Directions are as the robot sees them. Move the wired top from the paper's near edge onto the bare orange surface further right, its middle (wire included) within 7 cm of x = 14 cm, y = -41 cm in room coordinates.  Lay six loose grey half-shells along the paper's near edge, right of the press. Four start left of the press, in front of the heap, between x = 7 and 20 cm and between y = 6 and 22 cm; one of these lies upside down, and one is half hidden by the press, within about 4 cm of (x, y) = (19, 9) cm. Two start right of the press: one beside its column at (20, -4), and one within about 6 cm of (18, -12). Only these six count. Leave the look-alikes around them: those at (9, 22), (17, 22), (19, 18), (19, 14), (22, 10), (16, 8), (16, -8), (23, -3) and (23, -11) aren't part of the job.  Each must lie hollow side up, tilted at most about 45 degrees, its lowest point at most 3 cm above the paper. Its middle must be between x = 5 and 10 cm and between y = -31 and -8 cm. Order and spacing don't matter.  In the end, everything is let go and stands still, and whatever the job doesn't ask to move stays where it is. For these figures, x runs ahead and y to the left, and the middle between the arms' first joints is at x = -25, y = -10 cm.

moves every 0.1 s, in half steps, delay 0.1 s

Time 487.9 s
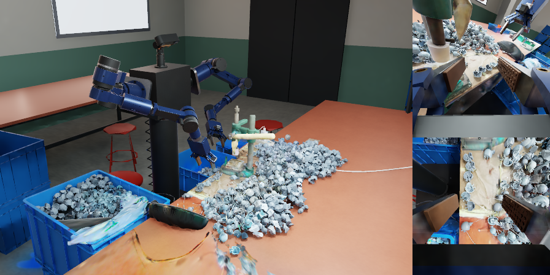C520 R500675638525589537583501444069 L516674706513536408408470475053

done
